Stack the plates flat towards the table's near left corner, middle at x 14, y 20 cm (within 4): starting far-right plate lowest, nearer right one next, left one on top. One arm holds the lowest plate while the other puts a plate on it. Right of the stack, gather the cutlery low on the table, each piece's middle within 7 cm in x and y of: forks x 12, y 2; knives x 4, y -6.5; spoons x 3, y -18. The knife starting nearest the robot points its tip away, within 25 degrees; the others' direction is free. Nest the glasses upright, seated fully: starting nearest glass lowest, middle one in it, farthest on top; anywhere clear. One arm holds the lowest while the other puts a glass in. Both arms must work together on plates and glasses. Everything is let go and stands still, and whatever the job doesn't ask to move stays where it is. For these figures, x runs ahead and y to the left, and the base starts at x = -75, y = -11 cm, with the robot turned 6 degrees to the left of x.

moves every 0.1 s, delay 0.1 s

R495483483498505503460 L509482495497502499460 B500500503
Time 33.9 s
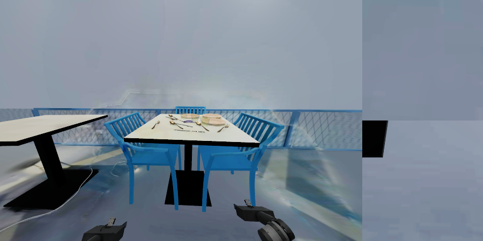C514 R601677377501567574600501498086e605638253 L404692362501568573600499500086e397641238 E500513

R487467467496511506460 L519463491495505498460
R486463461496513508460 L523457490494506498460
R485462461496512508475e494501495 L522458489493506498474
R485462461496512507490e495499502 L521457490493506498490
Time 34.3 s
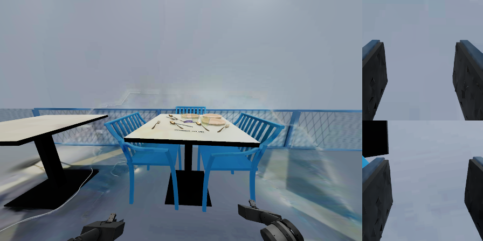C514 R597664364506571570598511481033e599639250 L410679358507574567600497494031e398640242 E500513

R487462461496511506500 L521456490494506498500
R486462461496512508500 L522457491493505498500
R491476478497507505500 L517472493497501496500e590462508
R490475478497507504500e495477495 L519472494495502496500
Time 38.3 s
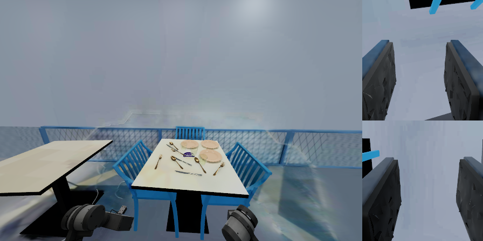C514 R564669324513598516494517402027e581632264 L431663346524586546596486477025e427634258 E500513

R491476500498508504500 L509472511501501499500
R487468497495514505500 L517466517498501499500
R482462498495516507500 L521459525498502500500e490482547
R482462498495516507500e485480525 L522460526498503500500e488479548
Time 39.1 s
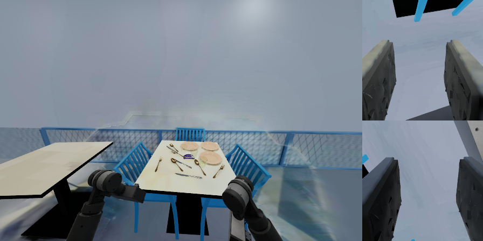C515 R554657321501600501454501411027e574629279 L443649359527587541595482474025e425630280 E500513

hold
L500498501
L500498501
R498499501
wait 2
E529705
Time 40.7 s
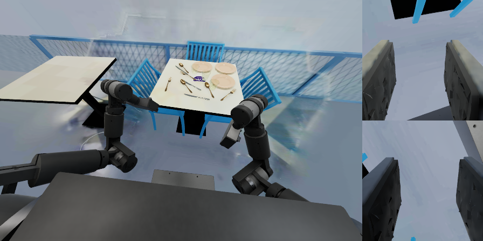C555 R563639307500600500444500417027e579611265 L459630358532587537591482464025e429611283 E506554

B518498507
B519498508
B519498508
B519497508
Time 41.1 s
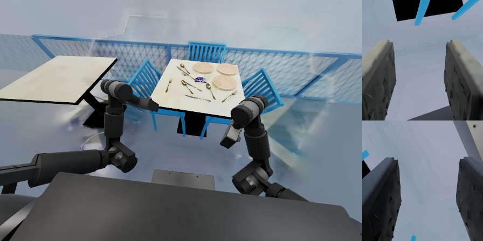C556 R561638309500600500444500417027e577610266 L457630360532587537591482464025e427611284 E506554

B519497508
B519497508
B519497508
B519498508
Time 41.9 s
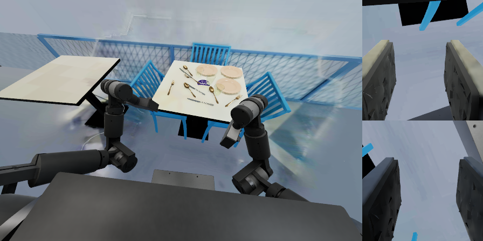C555 R557637309500600500443500418027e573609265 L454628361533587537591482462025e423609286 E506554

B520497508
B520497508
B520497508
B519497508
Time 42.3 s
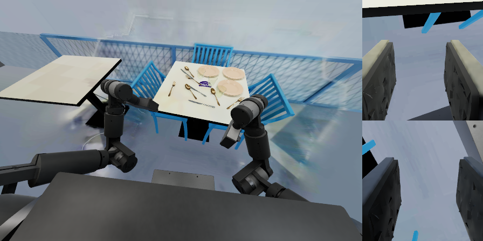C556 R561640310500600500444500417027e576612267 L456632361532587537591482463025e427613286 E506554

B519498508
B519498508
B519498508
B519497509
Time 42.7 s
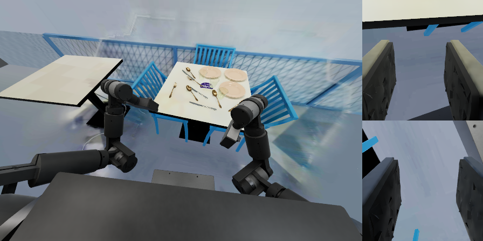C555 R562638309500600500443500418027e577609266 L458629361533587537591482462025e428610287 E506554

B519497509
B519497508
B519497508
B519498508
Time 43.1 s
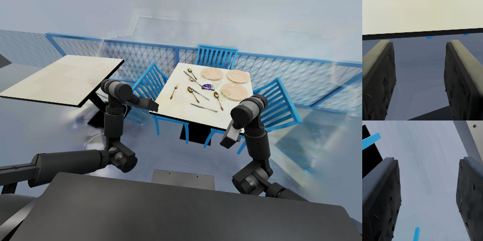C555 R561637311500600500444500417027e577609268 L457628362532587537591482464025e427609287 E506554

B519498508
B519498508
B519498508
B519498508
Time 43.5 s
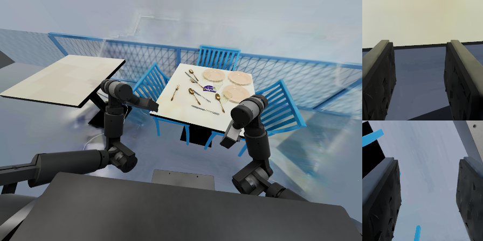C556 R563643311500600500443500418027e578615267 L459634363533587537591482463025e429615288 E506554

B519498508
B519498508
B519498508
B519498508
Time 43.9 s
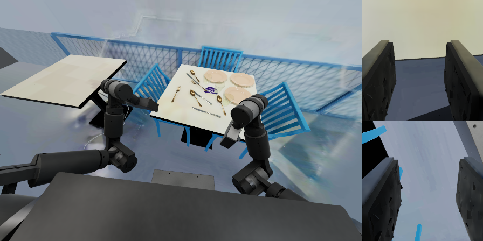C555 R556640311500600500444500417027e571612268 L452631363532587537591482463025e422612288 E506554

B519498508
B520498508
B520498509
B520499508
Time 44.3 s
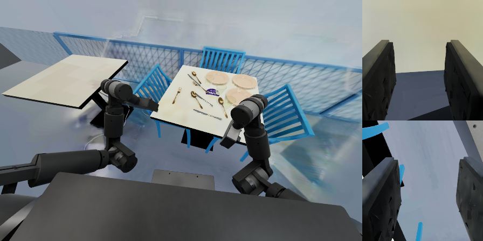C556 R564639308500600500444500417027e579611265 L460630360532587537591482463025e430611285 E506554

B519499508
B519499508
B519499508
B519499508
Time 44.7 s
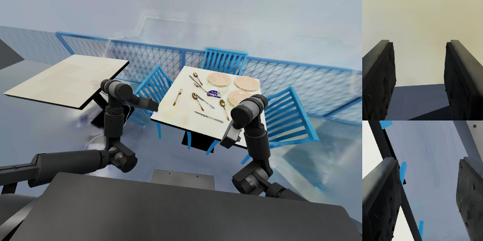C555 R561637310500600500445500417027e577609267 L457628361532587537591482464025e428609285 E506554

B520499508
B520499509
B520499508
B519499508
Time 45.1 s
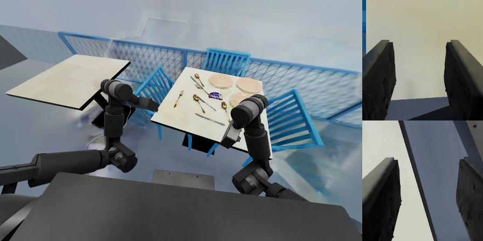C556 R563639311500600500445500417027e579611268 L458630361532587537592482464025e429611286 E506554

B519499508
B519499508
B519500509
B519500509
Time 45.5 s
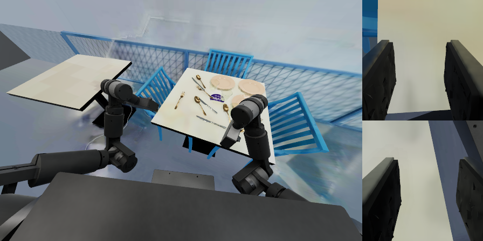C555 R565640309500600500445500417027e581612266 L460631360532587537591482464025e431612284 E506554

B519500508
B520499508
B520499508
B520499508
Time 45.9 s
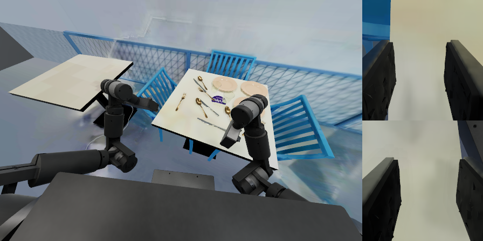C555 R564639315500600500446500416027e580611273 L458631365532587538592482465025e430612289 E506554

B520499508
B519499508
B519499508
B519499508
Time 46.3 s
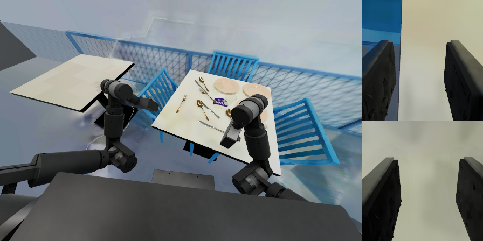C555 R561637310500600500444500417027e576609267 L456629362532587537591482463025e427610286 E506554

B519499508
B520499508
B520499509
B520499509
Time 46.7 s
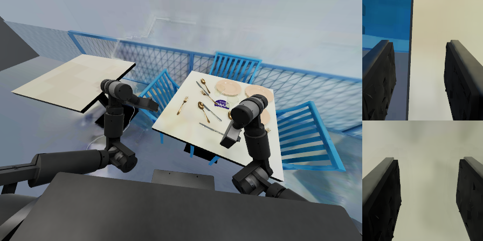C555 R562638310500600500444500417027e577610267 L457629361532587537591482463025e428610286 E506554

B519499508
B519499508
B519499508
B519500508
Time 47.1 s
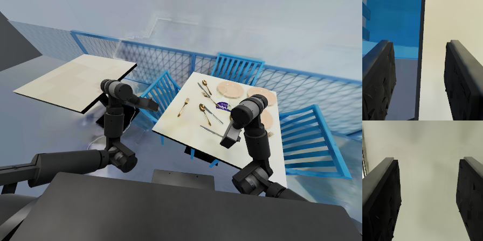C556 R557636307500600500444500417027e573608265 L453627359532587537591482463025e423608283 E506554

B520500508
B520500508
B520499508
B520499508
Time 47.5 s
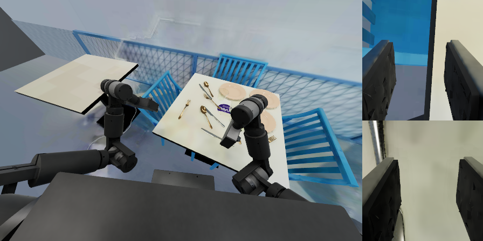C556 R562642309500600500443500418027e577614266 L458633362533587537591482462025e428614287 E506554

B519499508
B519499508
B519499508
B519499509
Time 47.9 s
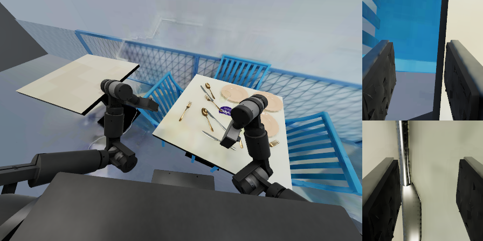C556 R561638309500600500445500417027e576610266 L456630359532587537592482464025e427611284 E506554

B515499506
B510500504
B505500502
hold
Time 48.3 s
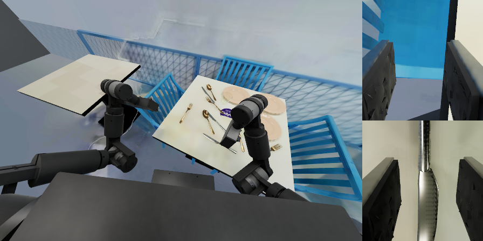C556 R565638310500600500445500417027e581610267 L461630360532587537591482464025e432611285 E506554

hold
hold
L506499502e500498502
L522497509501503499500e499495507
L542495515503505498500e498490512
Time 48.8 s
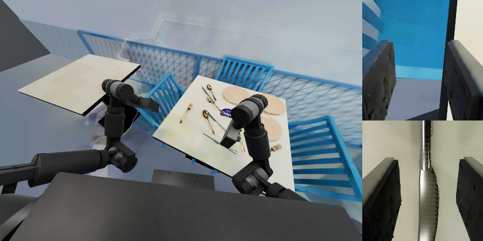C556 R565638310500600500445500417027e581610267 L463630361532587537591482463025e432610286 E506554

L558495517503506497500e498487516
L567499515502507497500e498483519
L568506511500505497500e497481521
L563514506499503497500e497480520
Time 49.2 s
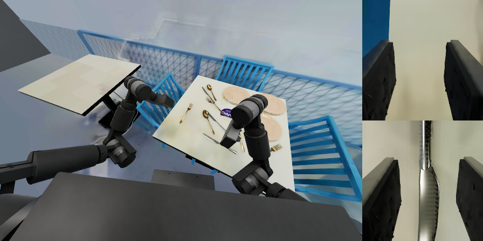C556 R565638310500600500445500417027e581610267 L488629368539584537587479456025e431604293 E506554

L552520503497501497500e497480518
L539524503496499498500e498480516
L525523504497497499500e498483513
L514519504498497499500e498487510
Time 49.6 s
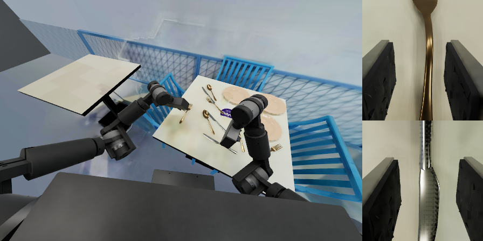C556 R565638310500600500444500417027e581610267 L509638369542584533586473457025e430597300 E506554

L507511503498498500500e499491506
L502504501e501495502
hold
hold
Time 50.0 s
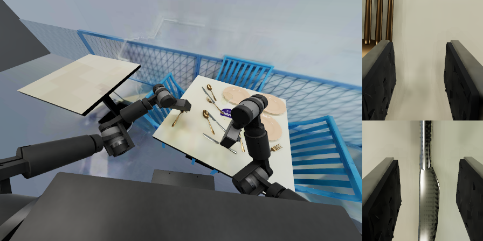C556 R565638310500600500445500417027e581610267 L511643370542585532587472460025e430593302 E506554

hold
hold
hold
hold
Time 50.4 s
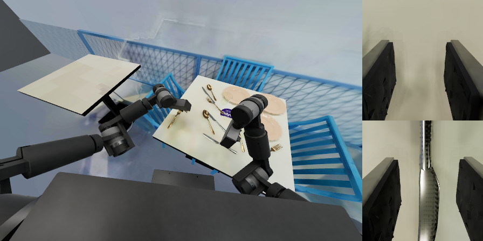C556 R565638310500600500445500417027e581610267 L511643370542585532587472460025e429593303 E506554

L487502495497500501500e492500502
L460504482489501505500e476497508
L440503471483503508500e465493512
L450498474486504506500e471493509
L477497488494502503500e487497504
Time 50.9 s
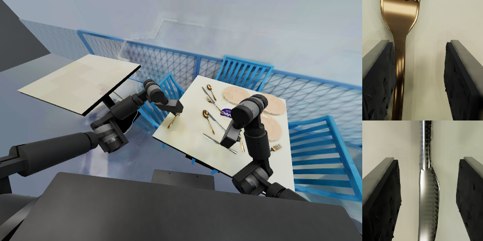C556 R565638310500600500445500417027e581610267 L495644362536592516588472462025e421592305 E506554

L496499497
hold
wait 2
L504505502500502500500e504498500
L512515505500506500500e511495501
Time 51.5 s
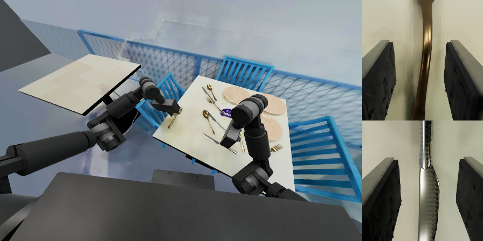C556 R565638310500600500445500417027e581610267 L492644360535593513588472462025e418592306 E506554

L513517505500506500500e512494501
L507507502500503499500e506496501
L502501501
hold
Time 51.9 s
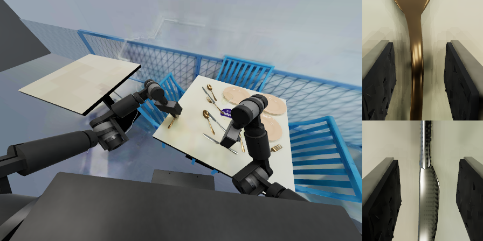C556 R565638310500600500445500417027e581610267 L495648361536593511585472456025e421590306 E506554

hold
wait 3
L501501500
hold
L501501499
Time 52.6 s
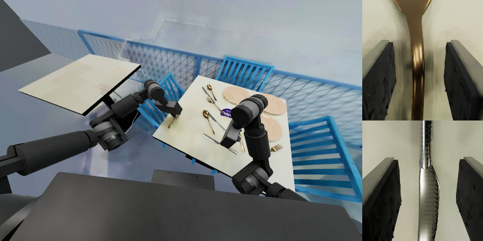C556 R565638310500600500445500417027e581610267 L495649362536593511585472456025e421591306 E506554

L500500500
L500500500
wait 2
L499500500502499499500e496505498
L498500498506498498500e486517492
L497499495509497496500e479525487
L497498494507497496500e481522488
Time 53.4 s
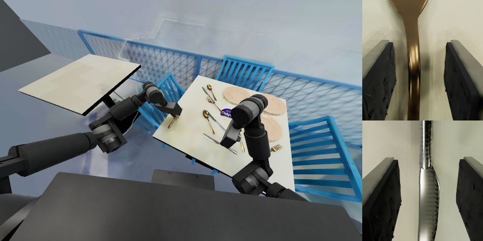C556 R565638310500600500445500417027e581610267 L496648361538591517585472456025e418594304 E506554

L498500496503499498500e491510494
hold
hold
hold
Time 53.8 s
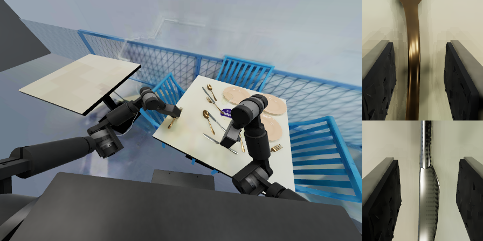C556 R565638310500600500445500417027e581610267 L495648360540589521585472456025e414599302 E506554

hold
hold
hold
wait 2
L500500500500500500475
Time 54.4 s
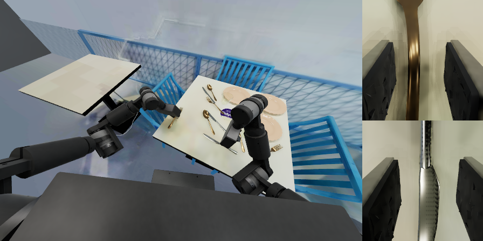C556 R565638310500600500445500417027e581610267 L495648360540589521585472456025e414599302 E506554

L500500500500500500475
L500500500500500500494
L500500499500500500494
L500499500500500500494
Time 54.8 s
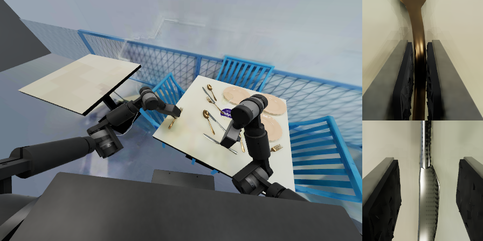C556 R565638310500600500445500417027e581610267 L495648360541589522585472456006e414598302 E506554

L500475500
L500452500
L500466501
L500490500
hold
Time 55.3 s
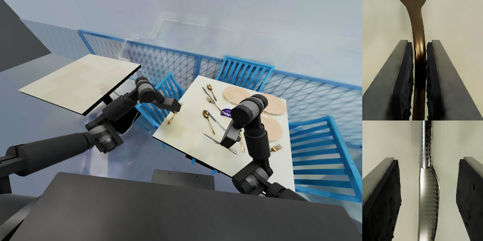C556 R565638310500600500445500417027e581610267 L495635361541589522585472456006e416594305 E506554

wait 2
L512506492499500501494e508501498
L540519471498499502494e527506493
L570526447e546509485
L584522434e555508479
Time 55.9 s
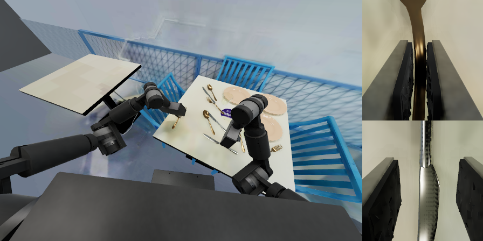C556 R565638310500600500445500417027e581610267 L506641352538590521587473458006e422595303 E506554

L578511437502501499494e552504478
L553501456502501498494e535501484
L522498482e513500493
L504499497
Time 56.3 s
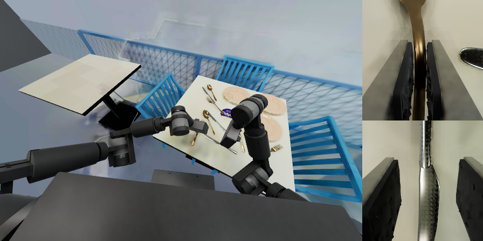C556 R565638309500600500444500417027e581610267 L533646330540589521586472457006e440597296 E506554

hold
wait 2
L500502500e499501500
L500507500e498503499
L500507500e498503498
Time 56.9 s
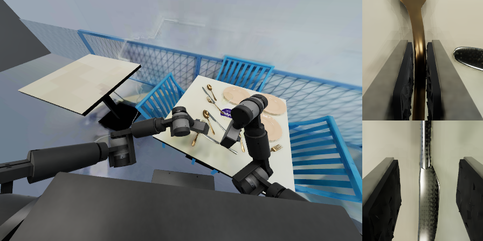C556 R565638309500600500445500417027e581610267 L533647330540589521586472457006e440597295 E506554

L500503500e499502499
hold
hold
hold
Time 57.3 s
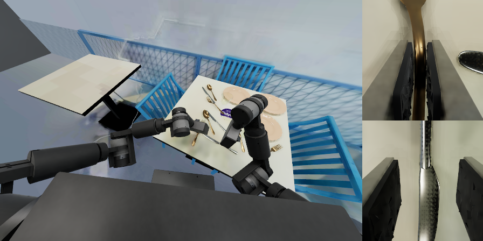C556 R565638309500600500445500417027e581610267 L533648330540589521586472457006e440598295 E506554

hold
L500500500500500500519
L500500500500500500519
L500500500500500500509
hold
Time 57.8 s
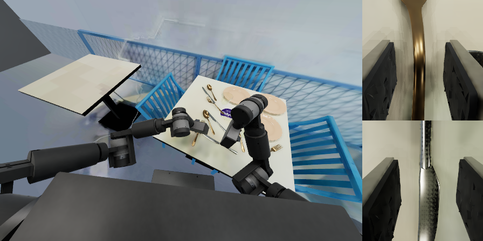C556 R565638309500600500445500417027e581610267 L533648330540589521586472457024e440598295 E506554

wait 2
L500484500
L500469500
L501478501
L500494500
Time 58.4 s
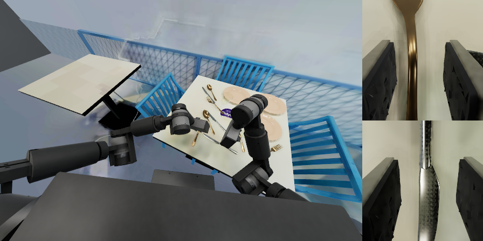C556 R565638309500600500445500417027e581610267 L533641330540589522586472457024e441596296 E506554

hold
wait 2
L499501500498500499500e497502500
L494503500494497495500e490510498
L486505501488493491500e481519494
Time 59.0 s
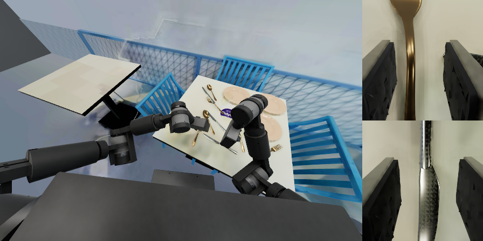C556 R565638309500600500444500417027e581610267 L532641330541589520586470458024e440597296 E506554

L478506503484490488500e473526490
L469505509483488485500e467531485
L458504517483485483500e462534480
L447503523485482482500e459533475
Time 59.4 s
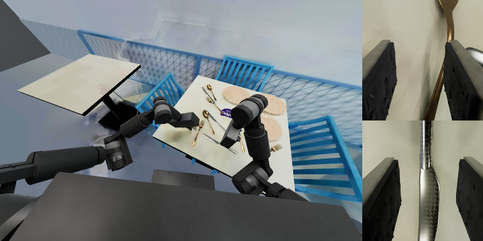C556 R565638309500600500445500417027e581610267 L522642333556582508582446481024e428607291 E506554

L438502527489481484500e458530471
L432502527492481486500e460525470
L431501525495482489500e464520470
L436500521498484492500e470514473
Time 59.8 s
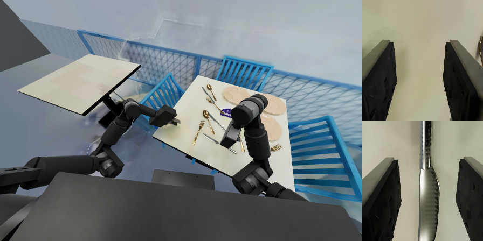C556 R565638310500600500445500417027e581610267 L495643344571569515568428511024e412619280 E506554

L450499514500488495500e477510478
L469500507501493498500e486505487
L488500502e495502495
L498500500
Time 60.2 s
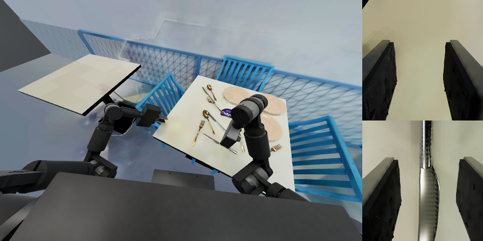C556 R565638310500600500445500417027e581610266 L477642350572565526561424521024e404623272 E506554

hold
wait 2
R501512499e503506494
R504535497e510517481
R506539495e512518478
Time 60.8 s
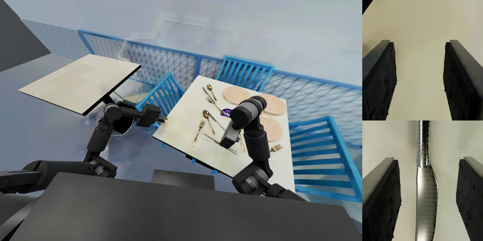C556 R565642309499600500445500416027e582612265 L477642350572564526561424521024e404623272 E506554

R504521496e507509488
R501505499
hold
hold
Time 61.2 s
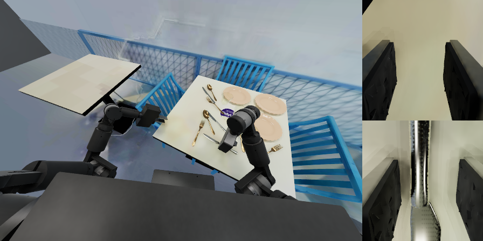C556 R566650308499600500445499417027e585616260 L477642350572564526561424521024e404623272 E506554

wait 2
R500501500
R500502500
Re516499505
R500501500e520499507
R501502500
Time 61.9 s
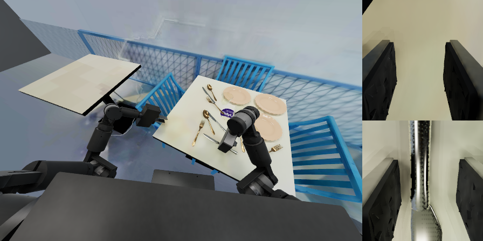C556 R566651308499600500445499417027e587616260 L477642350572564526561424521024e404623272 E506554

R501502500
R500500500
R500500500
R500500499
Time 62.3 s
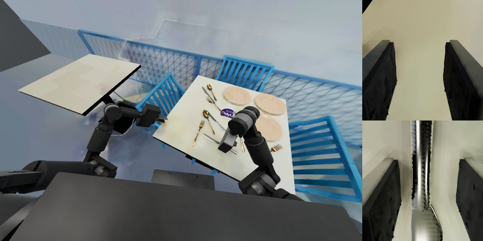C556 R566651308499600500445500416027e590616261 L477642350572564526561424521024e404623272 E506554

R500498499
hold
hold
R500500500500500500473
R500500500500500500473
